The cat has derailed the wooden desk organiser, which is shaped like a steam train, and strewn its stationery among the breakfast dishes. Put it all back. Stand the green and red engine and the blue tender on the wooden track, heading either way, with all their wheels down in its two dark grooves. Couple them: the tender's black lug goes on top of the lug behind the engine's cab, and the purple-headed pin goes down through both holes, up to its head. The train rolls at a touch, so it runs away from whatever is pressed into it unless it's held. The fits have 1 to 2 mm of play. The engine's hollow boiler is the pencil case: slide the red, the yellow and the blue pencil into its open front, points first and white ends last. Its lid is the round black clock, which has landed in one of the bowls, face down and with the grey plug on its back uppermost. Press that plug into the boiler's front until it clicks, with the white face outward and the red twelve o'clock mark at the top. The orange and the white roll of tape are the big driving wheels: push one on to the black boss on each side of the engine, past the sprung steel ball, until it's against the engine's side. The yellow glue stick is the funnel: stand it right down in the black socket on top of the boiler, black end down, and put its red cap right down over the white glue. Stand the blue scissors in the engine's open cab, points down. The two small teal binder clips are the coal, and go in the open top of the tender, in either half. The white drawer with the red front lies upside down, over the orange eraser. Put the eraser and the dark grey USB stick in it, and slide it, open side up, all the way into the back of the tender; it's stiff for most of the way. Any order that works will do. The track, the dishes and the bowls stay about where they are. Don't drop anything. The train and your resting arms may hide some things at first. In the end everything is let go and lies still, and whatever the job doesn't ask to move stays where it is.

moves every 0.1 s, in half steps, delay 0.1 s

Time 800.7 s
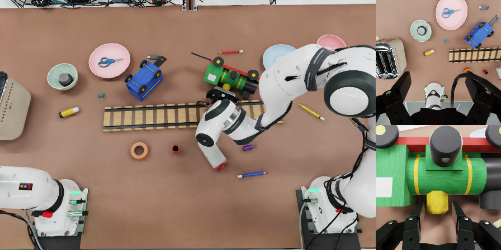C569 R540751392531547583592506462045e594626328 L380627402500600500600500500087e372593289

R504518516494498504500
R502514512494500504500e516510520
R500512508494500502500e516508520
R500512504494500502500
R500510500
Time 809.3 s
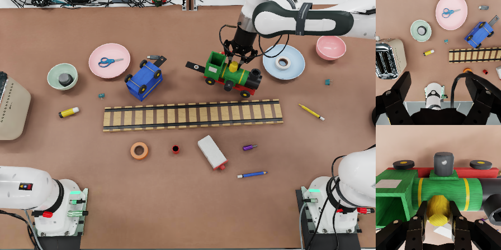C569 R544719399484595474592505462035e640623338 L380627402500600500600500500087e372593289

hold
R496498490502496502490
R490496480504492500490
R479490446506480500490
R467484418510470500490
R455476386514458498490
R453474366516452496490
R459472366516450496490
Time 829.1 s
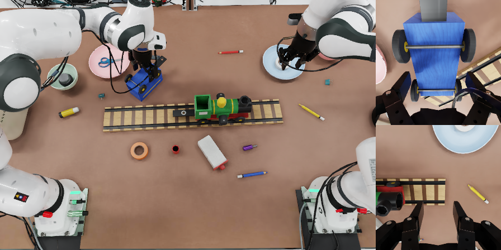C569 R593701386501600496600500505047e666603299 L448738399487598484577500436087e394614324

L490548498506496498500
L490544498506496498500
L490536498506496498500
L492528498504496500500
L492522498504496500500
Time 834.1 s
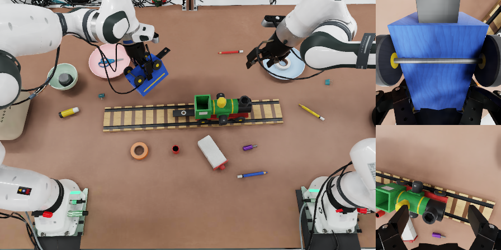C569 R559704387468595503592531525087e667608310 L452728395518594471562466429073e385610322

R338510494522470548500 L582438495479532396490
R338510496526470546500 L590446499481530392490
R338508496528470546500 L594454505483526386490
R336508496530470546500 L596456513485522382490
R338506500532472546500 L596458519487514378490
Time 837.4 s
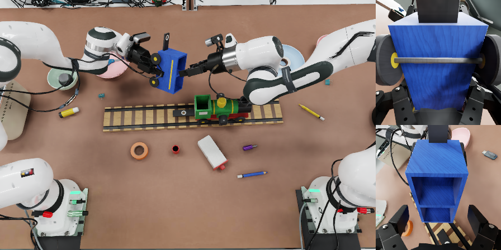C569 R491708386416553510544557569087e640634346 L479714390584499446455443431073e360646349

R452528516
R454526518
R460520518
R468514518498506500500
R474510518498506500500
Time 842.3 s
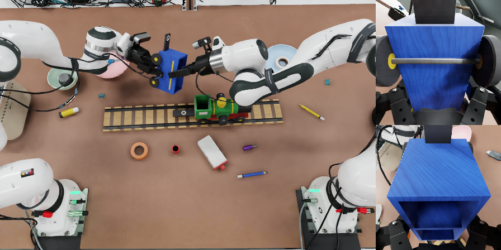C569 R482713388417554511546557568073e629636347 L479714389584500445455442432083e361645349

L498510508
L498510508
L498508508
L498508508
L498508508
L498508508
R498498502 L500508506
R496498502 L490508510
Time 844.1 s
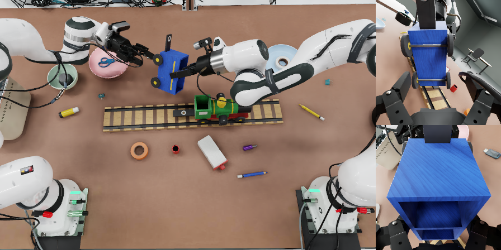C569 R483715389417555511547557568073e630636347 L457711401585503448458445428087e353643346

R488478494486508500490 L397492439535504568500
R486466488468518498490 L385490429541502578500
R482454482454528494490 L375492425543500580500
R478448472438540491490 L371494423543498582500
R476448466428548487490 L369496425545498580500
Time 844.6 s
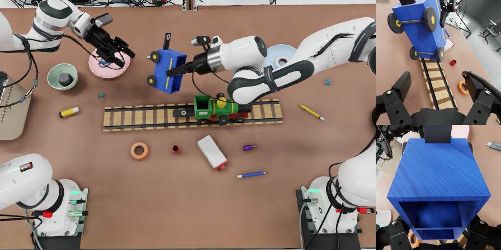C569 R480710386418556510552567553073e628633345 L439705394577540451474450418087e355617329

R472458458422556485490 L371496431543498578500
R470468454420560483490 L373494435543500576500
R468480456420564483490 L387494445539500566500
R466488460422566483490 L398494455535500558500
R468498470426566481490 L422498469528500544500
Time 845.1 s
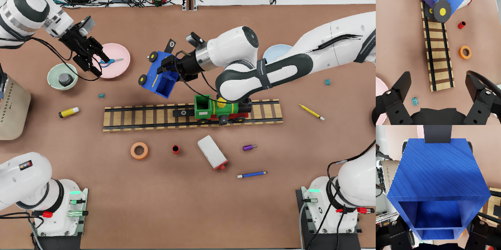C569 R474702376425566505566575493073e621620335 L418701383553578466493464407087e369596300

R468506474430566481490 L440500481522500534500
R470510480438564483490 L462504494514502522500
R470514482442562485490 L476508502510502514500
R472520484446560485490 L484508508506504510500
R474526484448558485490 L488508512506504508500
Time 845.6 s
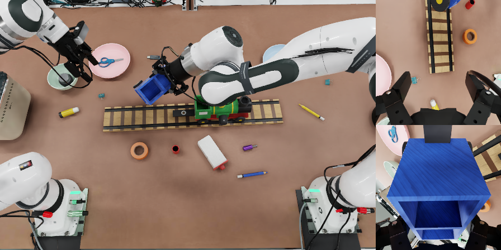C569 R468703368434575502558552438073e609614324 L411700378541587474499472404087e377593285

R476534484450558484490 L490506512506504508500
R476540484450556484490 L490504512506504508500
R476548484452556484490 L494504510504504506500
R476556486454554486490 L500502506
R478564490460550486490 L504500504
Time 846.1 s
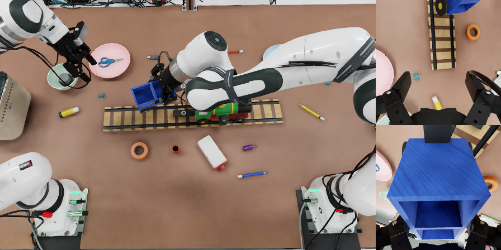C569 R464708362441581500536526410073e601614318 L409701379538589475499474404087e377593285

R480570492462546488490e444530491 L506498504
R480578498470536490490 L504498502
R482582502476528492490
R484582506484518494490
R486582510488512496490
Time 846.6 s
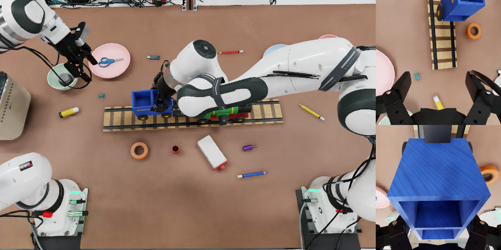C569 R462717359447585498511504401073e594616315 L409701379537590476498475403087e378593285

R488574514494506498490
R488566516
R488550516
R488538514
R488528512
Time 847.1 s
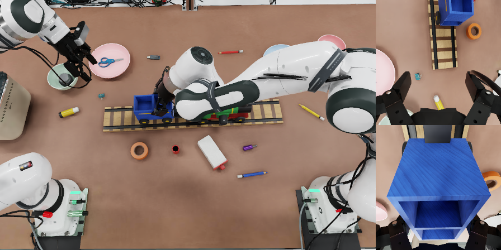C569 R461727358449586496506499400073e590620317 L409701380537590476498475403087e377593285

R490522512
R490522512
R490522512
R492522510
R492518508
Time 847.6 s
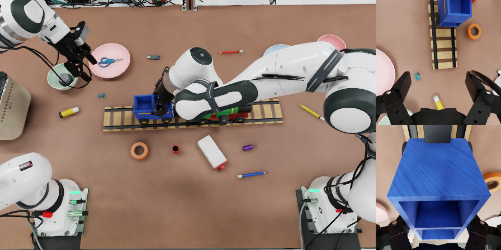C569 R461728359449586496506499400073e589621318 L409701380537590476498475403087e377593285

R494510504
R496502502
R500496500
R502494500
R504494498
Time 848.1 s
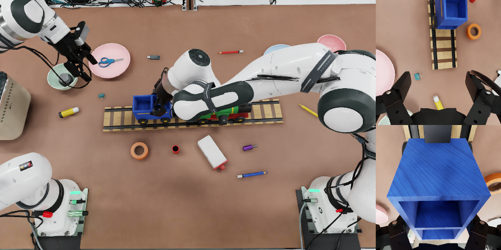C569 R459731360448586496505499400073e588623319 L409701380537590476498474403087e377593285

R504496496
R506498496
R506498496
R506498496
R506498496
R506498496
R506498496
R506500494498500498490
R506502494
R506506492496500498490
R506510492
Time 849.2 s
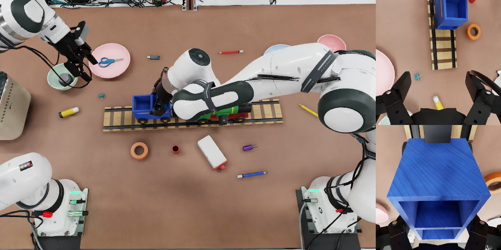C569 R459730360448585496506499400073e588623319 L409701380538589475498474403087e377593286

R506512492
R504516494
R502518496
R502516498
R500516500
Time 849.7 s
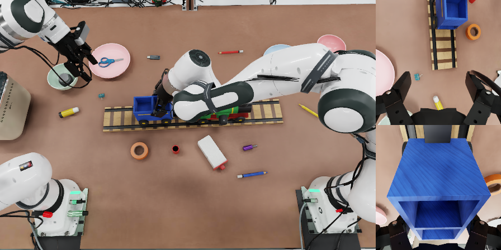C569 R460732359449586496506498400073e588623319 L409701380538589475498474403087e377593286

R498514502
R498512502
R496512502
R496512504
R496512504
R496510504
R496508504
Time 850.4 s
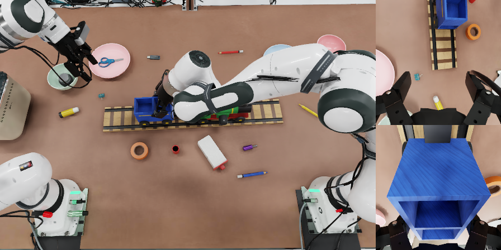C569 R461733359449586495506498400073e588623319 L409701380538589475498474403087e377593286

R494504506
R494500506
R494496506
R492496504
R494496502
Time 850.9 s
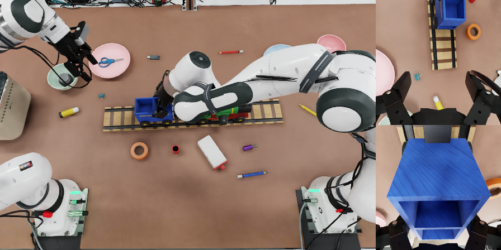C569 R461734359449586495506498400073e588624319 L409701380538589475498474403087e377593286

R494498500
R496500498
hold
hold
hold
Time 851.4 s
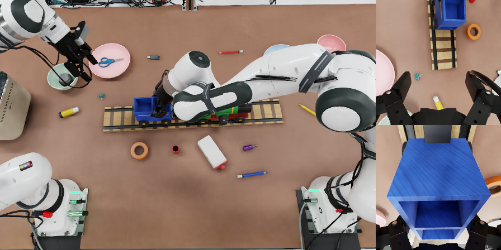C569 R460734359449586495506498400073e587625320 L409701380538589475498474403087e377593286

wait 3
R500502498
R500504498
R500506498500500502490
R500510498
R500510500
R502512500
R502512500
R500512500
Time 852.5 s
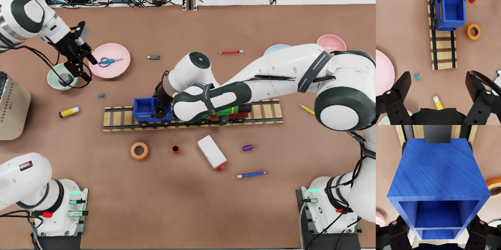C569 R460735359448585495506497400073e587625320 L409701380538589475498474403087e377593286

R500512498
R500510498
R500508500
R500506500
hold
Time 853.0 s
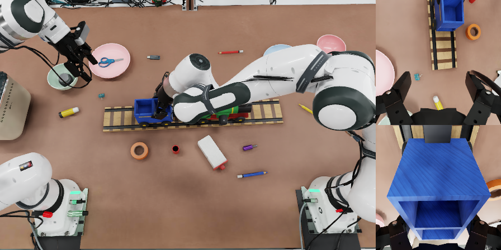C569 R460737359448585495506497400073e587626321 L409701380538589475498474403087e377593286

hold
hold
R500502500502500500514
R502502498502500500514
R502502498502500500514
R502504498500500500510
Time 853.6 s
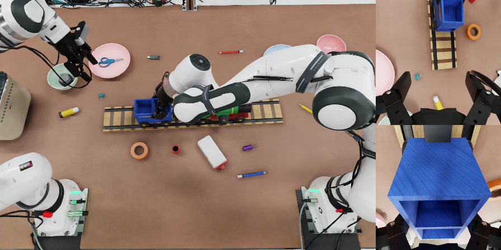C569 R459737359447585495505498400082e587626321 L409701380538589475498474403087e377593286

R506506496
R506506496
R506506496
R506506496
R506506496
R504504498
hold
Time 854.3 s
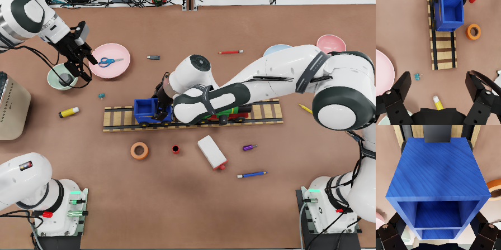C569 R459737359447585495506498400087e587627321 L409701380538589475498474403087e377593286

R504496500
R508490502
R514480502
R518472502
R524462500
R528458498
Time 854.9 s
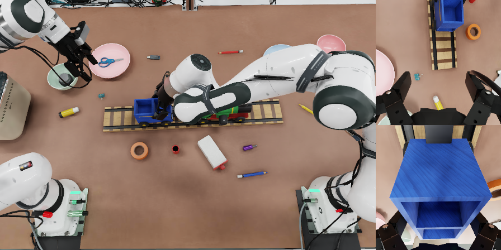C569 R460737360447585495506498400087e587626321 L409701380538589475498474403087e377593286

R532454494
R534454492
R536456490500498496500
R534456490
R534452490506488492500
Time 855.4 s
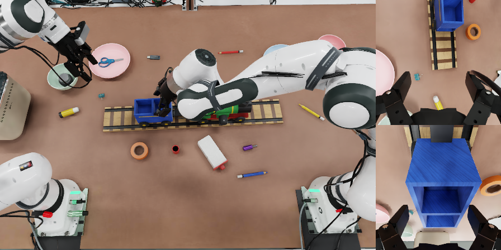C569 R463731361447585496506499400087e591622320 L409701380538589475498474403087e377593286

R534446488510480490500
R542432484520462484460
R552420481530448480460
R568420477538434476460
R580422473542428472465
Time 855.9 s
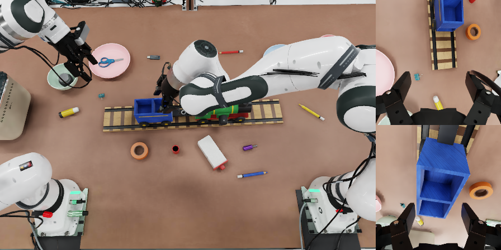C569 R467721358453588495526508404064e595616316 L409701380538589475498474403087e377593286

R594434469542422470480
R602444467540420470490
R610456465538420470500
R614464467536418470500
R616472467534418470500
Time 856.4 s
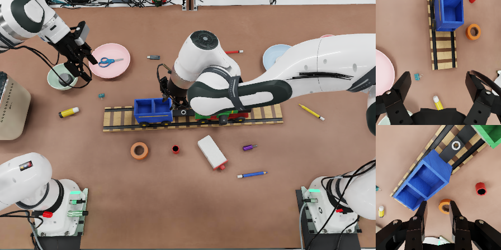C569 R480711352469595496572521434036e602607307 L409701380537589475498474403087e377593286

R618474465530418468500
R618480467528418468500
R620482467526416468500
R620488469522416468500
R620490469520416468500
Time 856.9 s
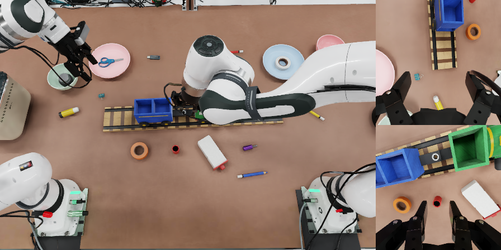C569 R498709344486599498598513486036e609600298 L409701380537589475498474403087e377593286

R620496471518416468500
R618498471516416468500
R618504473512418466500
R616508473510418466500
R614514475506418466500
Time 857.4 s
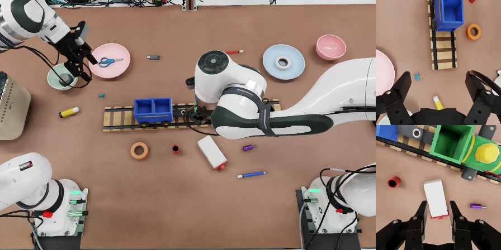C569 R517711335505600501591495541036e614596288 L409701380537589475498474403087e377593286

R610518475504418468500
R608524477500418468500
R604530477498418466500
R600538477494418466500
R594546477492420466500
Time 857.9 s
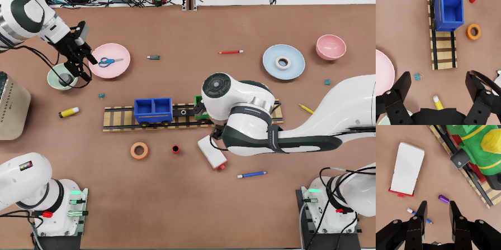C569 R535719328523597504554484583036e616595282 L409701380537589475498474403087e377593286

R586556479488422466500
R580566481486422466500
R564582485482426466500
R552598487480432468500
R532602492480444472500
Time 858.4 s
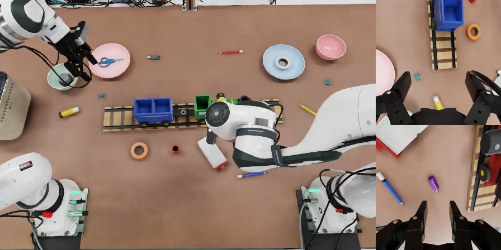C569 R552732323539591511503487599036e614596284 L409701380537589475498474403087e377593286

R518600494480452476500
R504580500484466484500
R492558506490476490500
R484530514496488496500
R480510518500492500500
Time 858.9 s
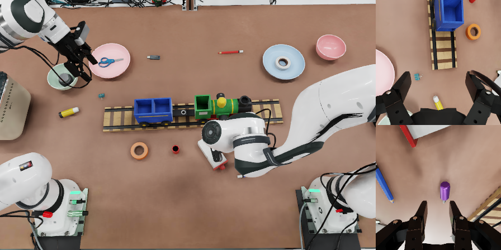C569 R558748320549587511477501597036e606601298 L409701380537589475498474403087e377593286

R482498520
R484494522506496502500
R486494520506498500500
R488494520506498500500
R490496516
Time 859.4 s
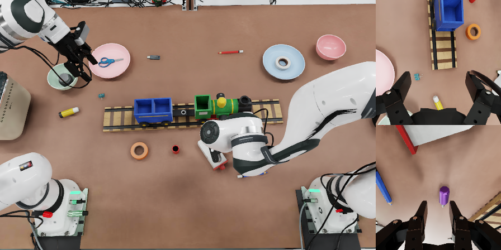C569 R557749320548587511475502597036e605602300 L409701380537589475498474403087e377593286

R494496512
R498498506
hold
hold
R504502498
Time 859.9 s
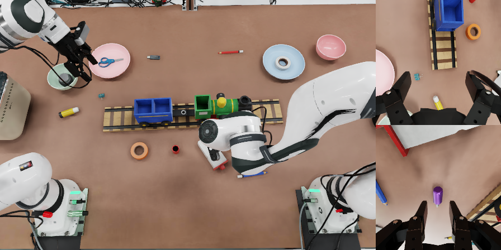C569 R555748322548587513474500596036e605602300 L409701380537589475498474403087e377593286

hold
hold
hold
hold
hold
